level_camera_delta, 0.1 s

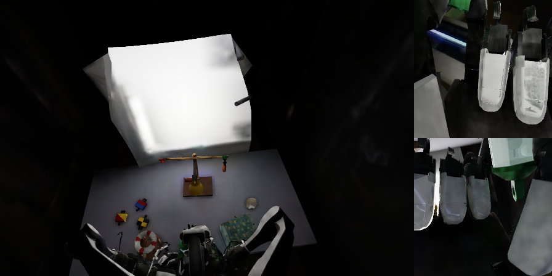R -129 1114 292, -91 37 -18, 19 0 -98, 45, tips 43 102 67, 45 31 75, 27 72 3, 40 72 -13, 54 69 -27. L -163 1163 252, 39 70 60, 84 0 -54, 17, tips 30 -85 65, 28 -40 68, 28 -67 7, 43 -64 -4, 59 -60 -15. Camera 1175, -2 76 65, 100 3 0

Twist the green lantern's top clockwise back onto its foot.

R500499501500501500521t500500500i500500500 L500500500500500500522t500500500
